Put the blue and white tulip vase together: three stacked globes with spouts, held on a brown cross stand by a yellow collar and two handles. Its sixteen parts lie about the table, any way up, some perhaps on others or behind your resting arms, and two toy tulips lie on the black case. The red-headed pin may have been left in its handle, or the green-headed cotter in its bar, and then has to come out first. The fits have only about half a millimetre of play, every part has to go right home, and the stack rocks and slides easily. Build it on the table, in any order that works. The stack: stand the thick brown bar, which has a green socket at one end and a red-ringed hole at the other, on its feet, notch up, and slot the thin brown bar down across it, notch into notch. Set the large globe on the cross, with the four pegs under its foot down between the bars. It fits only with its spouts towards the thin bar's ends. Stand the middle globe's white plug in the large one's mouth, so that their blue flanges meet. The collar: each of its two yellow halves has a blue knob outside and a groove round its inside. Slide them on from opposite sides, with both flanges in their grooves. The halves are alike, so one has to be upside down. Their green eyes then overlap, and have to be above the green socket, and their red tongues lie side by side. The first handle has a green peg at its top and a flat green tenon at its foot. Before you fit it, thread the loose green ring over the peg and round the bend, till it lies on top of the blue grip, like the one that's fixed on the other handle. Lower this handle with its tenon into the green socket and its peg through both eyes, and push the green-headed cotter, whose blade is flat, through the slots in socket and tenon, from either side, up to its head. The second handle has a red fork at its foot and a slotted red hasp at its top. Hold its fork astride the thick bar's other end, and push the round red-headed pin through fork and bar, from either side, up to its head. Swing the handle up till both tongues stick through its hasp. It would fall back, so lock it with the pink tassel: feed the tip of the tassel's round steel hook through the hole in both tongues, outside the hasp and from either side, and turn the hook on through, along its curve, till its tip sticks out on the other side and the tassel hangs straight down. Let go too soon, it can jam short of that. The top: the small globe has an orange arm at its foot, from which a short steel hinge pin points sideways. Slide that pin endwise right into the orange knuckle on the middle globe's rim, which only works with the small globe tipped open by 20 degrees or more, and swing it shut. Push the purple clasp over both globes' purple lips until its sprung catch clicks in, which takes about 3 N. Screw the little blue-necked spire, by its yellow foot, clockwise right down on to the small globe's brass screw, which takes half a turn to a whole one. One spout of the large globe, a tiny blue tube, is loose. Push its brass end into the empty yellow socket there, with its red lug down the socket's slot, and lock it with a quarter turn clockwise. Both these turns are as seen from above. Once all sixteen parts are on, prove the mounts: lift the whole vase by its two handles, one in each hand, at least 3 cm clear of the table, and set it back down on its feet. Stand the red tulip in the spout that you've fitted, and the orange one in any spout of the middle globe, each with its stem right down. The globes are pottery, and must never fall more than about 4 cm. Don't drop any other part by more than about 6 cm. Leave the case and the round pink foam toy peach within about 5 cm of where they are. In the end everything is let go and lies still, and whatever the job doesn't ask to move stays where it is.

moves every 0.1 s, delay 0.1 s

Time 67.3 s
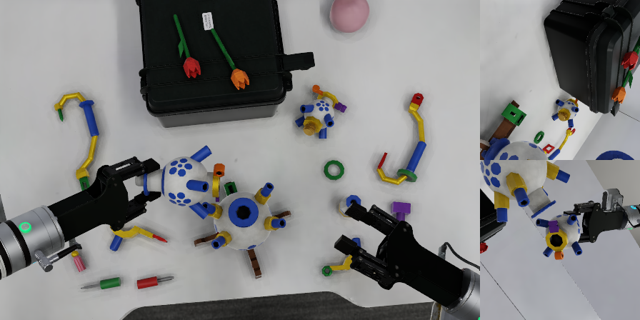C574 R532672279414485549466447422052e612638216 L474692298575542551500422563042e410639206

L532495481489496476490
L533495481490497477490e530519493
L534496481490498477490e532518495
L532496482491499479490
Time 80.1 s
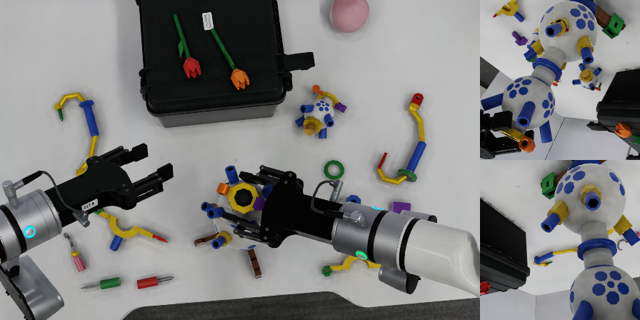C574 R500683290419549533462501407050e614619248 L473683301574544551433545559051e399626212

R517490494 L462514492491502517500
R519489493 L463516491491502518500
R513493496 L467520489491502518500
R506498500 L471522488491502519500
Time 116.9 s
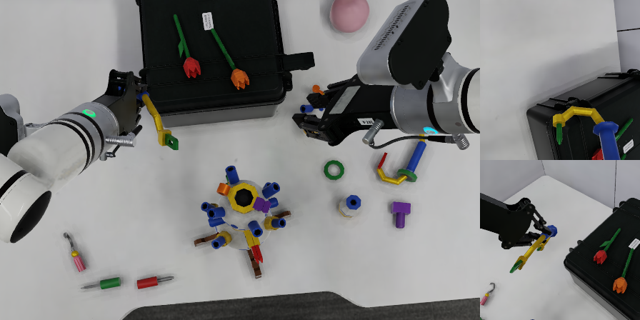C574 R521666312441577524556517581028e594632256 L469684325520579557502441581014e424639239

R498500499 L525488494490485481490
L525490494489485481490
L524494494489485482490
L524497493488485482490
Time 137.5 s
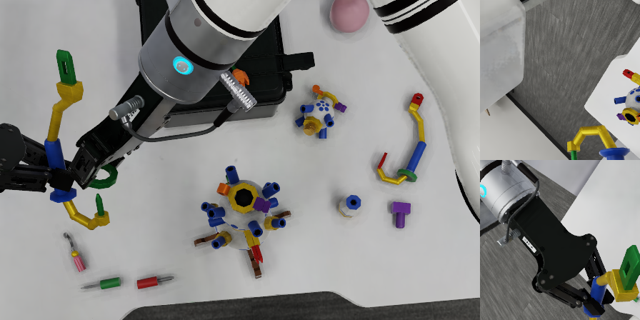C574 R468630284446578470552559561032e546586273 L461639285586547481477570568014e407604252

R498505497
R500502499
R500502500
R500502500
R500502499
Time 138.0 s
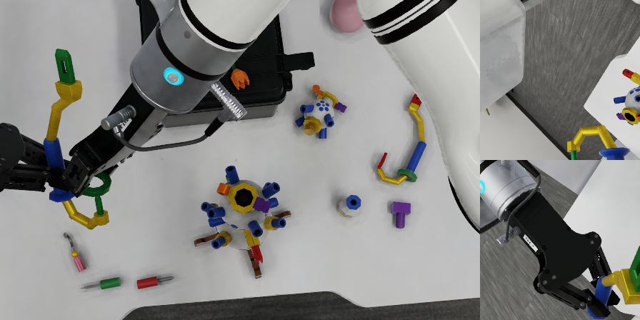C574 R467632283446578470552560561032e546587273 L461639286586547482477570568014e406604252

R500502499
R501502499
R501502500
R500502500
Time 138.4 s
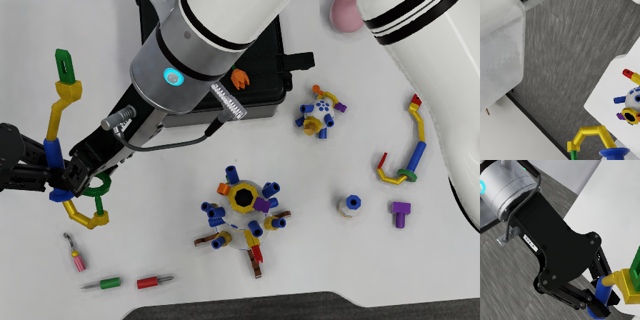C574 R467632283446578470552559561032e546587273 L461639286586547482477570568014e406604252

hold
hold
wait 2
R500505496
R500507493501500500490 L500500500500500499490
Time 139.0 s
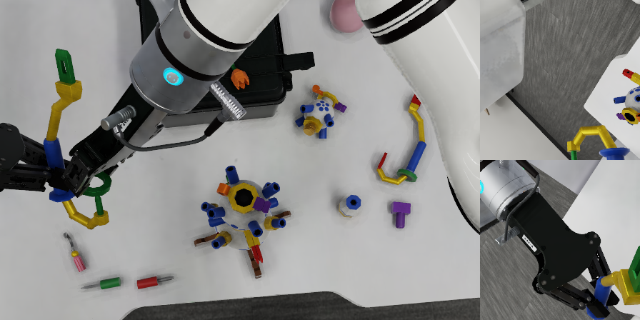C574 R467632283446579470552559561032e546588273 L461639286586547482477570568014e407604252

R501509492
R501510492 L500500499499500499490
R501510491501501501490 L500500498498499497490
R501510490 L500501498497497496490
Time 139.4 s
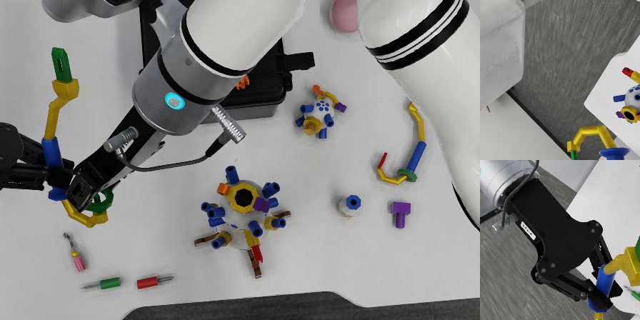C574 R467635280445579471552559562032e549594274 L461639286587545482477570567014e406604251

R501510492502502502490 L499502498494494493490
R500509494502503503490 L498503499491491491490e494511490
R499507496503503505490 L498504498488488488490e492516485
R498505498504504505490 L498503499488486486490
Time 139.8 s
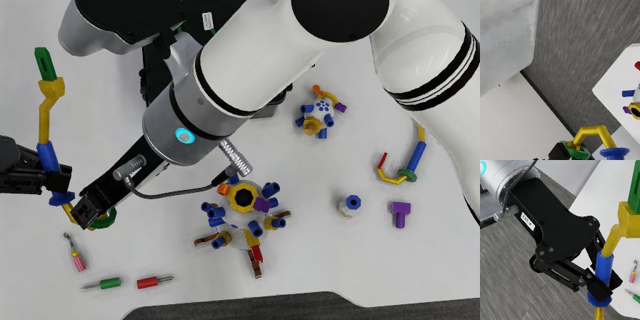C574 R467638277442578476552559562032e553602275 L460640285593534488479579558014e405608248

R499503499505505505490 L497506497486486485490
R500502499505505506490 L498505497486485484490
R500502499505505506490 L499506496486484483490
R500503499505505505490 L498506495486484483490
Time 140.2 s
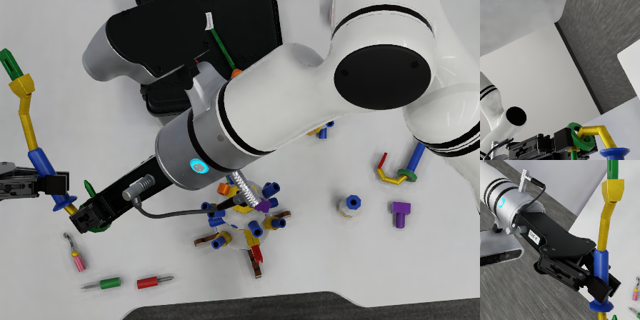C574 R466639277434574485552559562032e559611274 L459642284599511504488592538014e403619237

R499503499505505506490 L499505495485484483490
R499503499505506506490 L500505496485483483490
R499503499504506506490 L500505495486484484490
R499502498504505506490 L500504494486484484490
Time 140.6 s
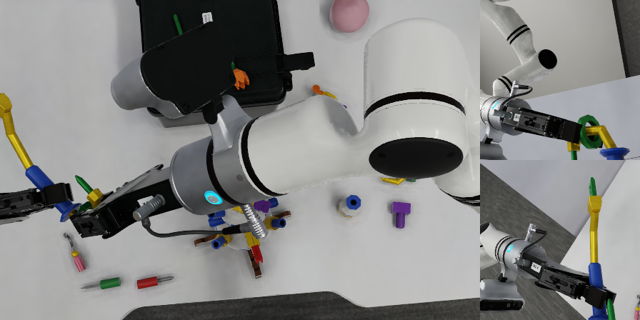C574 R466640277429570495553558562032e563618271 L459644283597492524503598519014e404631221

R499502499504505505490 L501503495487484484490
R499502498504504505490 L501504495487485485490
R499501498504504505490e513510494 L501503496487486486490
R500502499504505505490e514508494 L501502495488487487490
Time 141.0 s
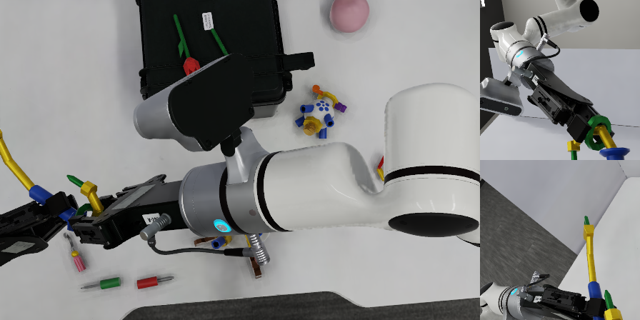C574 R465641276424564504552559562032e566625268 L459645281585478547523597503014e411639201

R501499503505505505490 L502502495489488488490
R501500502504504504490 L502502496490488488490
R500500499503504504490 L502501497491489489490
R500501498502504504490 L502501497491490490490
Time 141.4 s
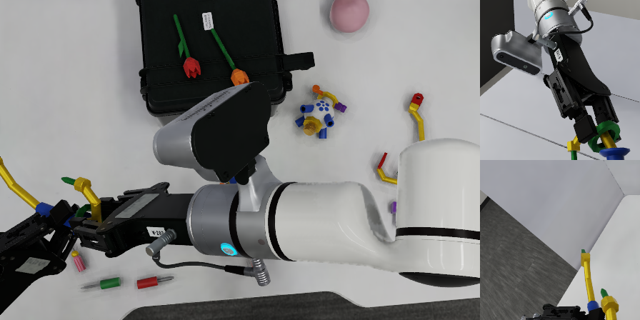C574 R465642276420558513552558562032e571629265 L460647279569473567542590493014e423642183

R499501498502503504490e510504496 L502500497492491490490
R499502498502503503490e512502497 L502500496492491490490
R502500502503502502490 L502499498495494494490
R502500502 L501499499
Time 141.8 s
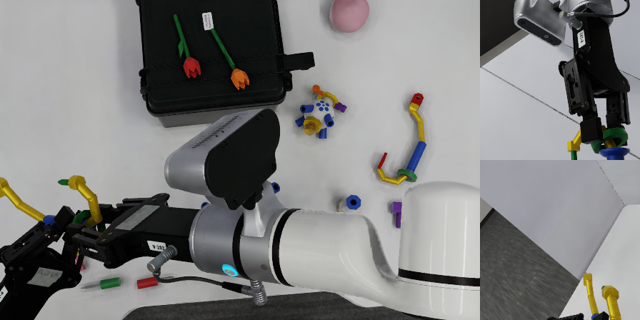C574 R465642275418554517552559562032e573631263 L461647278556472578555583490014e433641174

hold
hold
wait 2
R500500500500500500515
R500500500500500500515
